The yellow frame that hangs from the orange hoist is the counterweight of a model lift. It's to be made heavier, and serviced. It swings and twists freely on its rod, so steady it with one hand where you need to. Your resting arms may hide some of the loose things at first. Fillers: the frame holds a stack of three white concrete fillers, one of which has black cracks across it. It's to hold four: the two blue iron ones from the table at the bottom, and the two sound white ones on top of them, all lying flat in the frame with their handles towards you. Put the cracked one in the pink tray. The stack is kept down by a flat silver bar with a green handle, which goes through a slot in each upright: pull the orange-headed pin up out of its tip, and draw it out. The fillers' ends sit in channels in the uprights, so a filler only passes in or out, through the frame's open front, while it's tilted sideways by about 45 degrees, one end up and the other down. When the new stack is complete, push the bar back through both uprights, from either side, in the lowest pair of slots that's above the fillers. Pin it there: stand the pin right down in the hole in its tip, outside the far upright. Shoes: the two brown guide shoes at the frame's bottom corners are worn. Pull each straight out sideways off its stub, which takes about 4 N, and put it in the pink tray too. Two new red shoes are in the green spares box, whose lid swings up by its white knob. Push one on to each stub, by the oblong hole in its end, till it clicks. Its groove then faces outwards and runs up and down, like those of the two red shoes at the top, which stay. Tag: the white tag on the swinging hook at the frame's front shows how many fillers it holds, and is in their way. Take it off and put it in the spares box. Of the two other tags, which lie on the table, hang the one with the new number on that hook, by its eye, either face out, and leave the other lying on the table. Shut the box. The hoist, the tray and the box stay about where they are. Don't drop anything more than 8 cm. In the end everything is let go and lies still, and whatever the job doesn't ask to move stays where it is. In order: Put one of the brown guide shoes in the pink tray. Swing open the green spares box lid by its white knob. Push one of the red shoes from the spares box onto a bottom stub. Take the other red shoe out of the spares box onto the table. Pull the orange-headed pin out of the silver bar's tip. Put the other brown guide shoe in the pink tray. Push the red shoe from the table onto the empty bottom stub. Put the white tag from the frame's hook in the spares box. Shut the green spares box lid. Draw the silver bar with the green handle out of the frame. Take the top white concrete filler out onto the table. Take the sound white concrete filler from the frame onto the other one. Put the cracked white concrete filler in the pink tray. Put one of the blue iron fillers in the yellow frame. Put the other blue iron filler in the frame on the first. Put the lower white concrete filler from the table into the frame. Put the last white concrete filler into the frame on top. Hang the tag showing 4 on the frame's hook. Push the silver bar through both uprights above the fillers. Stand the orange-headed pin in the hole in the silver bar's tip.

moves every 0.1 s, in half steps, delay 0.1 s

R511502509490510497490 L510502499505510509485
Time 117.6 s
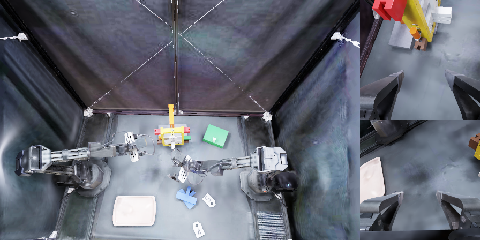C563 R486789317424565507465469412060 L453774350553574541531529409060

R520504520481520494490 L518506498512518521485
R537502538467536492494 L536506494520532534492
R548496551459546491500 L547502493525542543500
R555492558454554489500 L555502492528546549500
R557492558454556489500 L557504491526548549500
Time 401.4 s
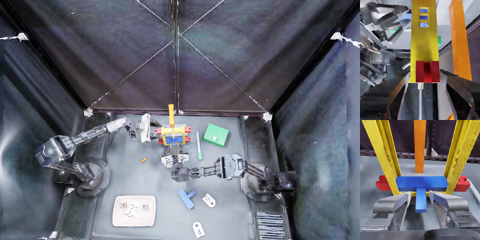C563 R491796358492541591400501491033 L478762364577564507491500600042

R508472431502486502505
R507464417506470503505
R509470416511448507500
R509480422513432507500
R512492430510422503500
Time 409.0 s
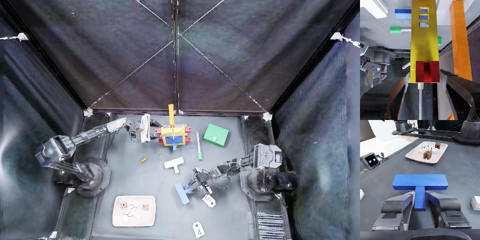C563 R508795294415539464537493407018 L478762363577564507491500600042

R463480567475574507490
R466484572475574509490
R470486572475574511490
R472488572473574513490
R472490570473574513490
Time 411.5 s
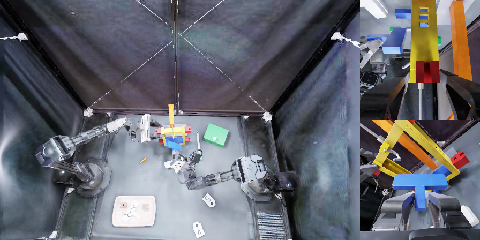C563 R493781343460530587432427495018 L478762363577564507491500600042

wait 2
R498498502
R494496503500500504490
R492496521501504506490
R492498539503508508490
R494500555502506504490
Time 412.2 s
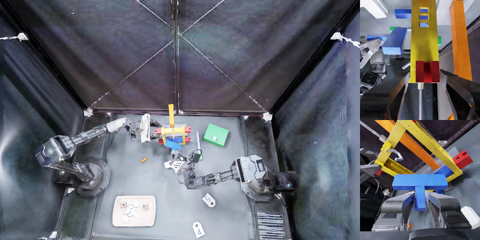C563 R491781346461529587433426494018 L478762363577564507491500600042

R497500559
R496500539
R497498530
R495498527
R497498527
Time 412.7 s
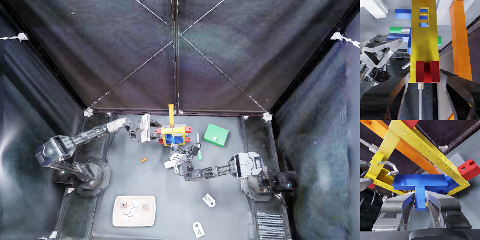C563 R491781355462528588434425495018 L478762363577564507491500600042

R504502518
R509506505500500496490
R508506497
R506506495
R504504498
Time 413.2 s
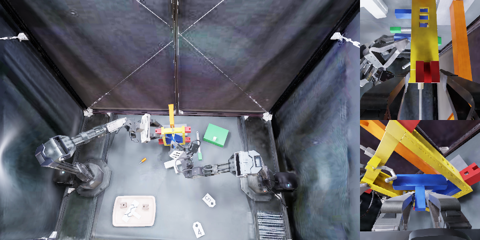C563 R491781358462528588433426495018 L478762363577564507491500600042

R500502498498502500490
R502504498500502496490
R500502498499502494490
R500502496501500490490
R500502496501500490490
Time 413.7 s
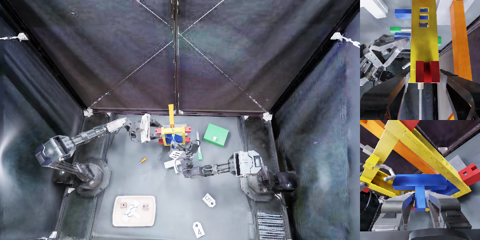C563 R491781358464530588431428495018 L478762363577564507491500600042

R500500496501500490490
R499500494501502490490
R502502496501502490490
R501500494501502490490
R499502492501500490490
